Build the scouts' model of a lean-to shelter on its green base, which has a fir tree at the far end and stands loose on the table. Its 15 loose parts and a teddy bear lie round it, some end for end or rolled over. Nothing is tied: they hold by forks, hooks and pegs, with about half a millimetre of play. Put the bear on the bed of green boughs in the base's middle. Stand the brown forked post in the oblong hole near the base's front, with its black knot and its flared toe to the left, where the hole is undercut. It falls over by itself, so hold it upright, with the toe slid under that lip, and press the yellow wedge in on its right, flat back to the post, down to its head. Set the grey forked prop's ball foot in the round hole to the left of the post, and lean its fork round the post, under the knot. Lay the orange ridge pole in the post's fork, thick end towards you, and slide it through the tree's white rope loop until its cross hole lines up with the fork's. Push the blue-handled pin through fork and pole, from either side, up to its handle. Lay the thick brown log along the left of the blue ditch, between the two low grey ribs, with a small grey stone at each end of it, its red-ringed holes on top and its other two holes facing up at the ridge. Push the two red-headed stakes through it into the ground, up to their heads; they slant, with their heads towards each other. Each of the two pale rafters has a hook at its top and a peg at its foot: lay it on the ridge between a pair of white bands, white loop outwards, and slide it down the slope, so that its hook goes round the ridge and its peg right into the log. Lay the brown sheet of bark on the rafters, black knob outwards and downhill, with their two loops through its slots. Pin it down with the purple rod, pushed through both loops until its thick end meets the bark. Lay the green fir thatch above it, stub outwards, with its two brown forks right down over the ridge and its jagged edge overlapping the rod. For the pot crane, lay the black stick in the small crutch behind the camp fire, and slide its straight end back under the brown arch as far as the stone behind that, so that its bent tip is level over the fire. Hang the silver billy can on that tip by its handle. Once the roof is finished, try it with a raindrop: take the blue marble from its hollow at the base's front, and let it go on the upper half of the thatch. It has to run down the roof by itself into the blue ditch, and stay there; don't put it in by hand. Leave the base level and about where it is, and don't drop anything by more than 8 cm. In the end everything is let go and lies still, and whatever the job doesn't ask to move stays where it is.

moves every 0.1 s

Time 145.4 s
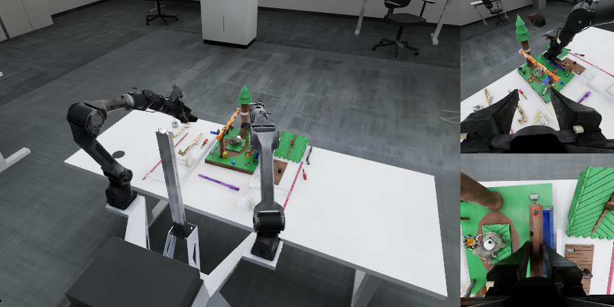C538 R535714544511596524592499462024 L460669527567558545550509414059

R505513522508497490490 L519479471494512486500
R497508515507498496490 L511488483497508492500
R495506510505498498490 L506495490499505497500
R495503507503498498490 L502500494499503500500
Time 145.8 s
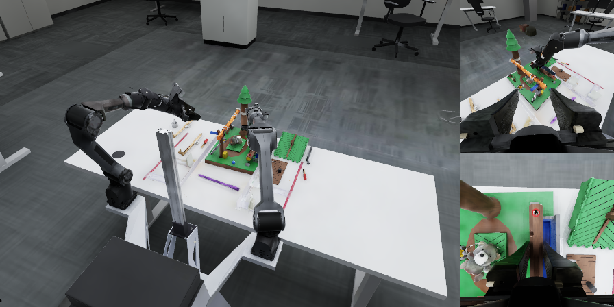C538 R535717548516595528593496463024 L464664522576553539545502411059

R496501506503498499490 L501501496
R497500505503499499490 L501501496
R497497506503499499490 L501501496
R497496506503499499490 L501501497
